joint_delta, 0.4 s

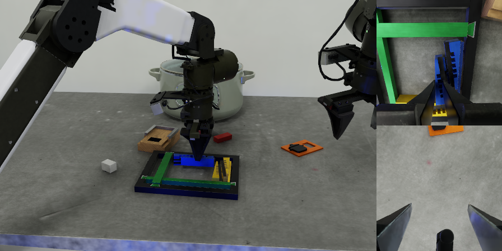R joints 5 81 66 -59 2 -22, 300 -283 120, 25 1 -97, 42 -90 10, 78. L joints -41 132 112 -68 -2 -129, 344 2 32, 0 -1 -100, 100 -4 0, 9. Camera -338 -46 368, 93 9 -37, 10 -99 0

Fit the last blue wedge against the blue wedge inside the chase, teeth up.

R500500500500500500501 L505517512502503504491
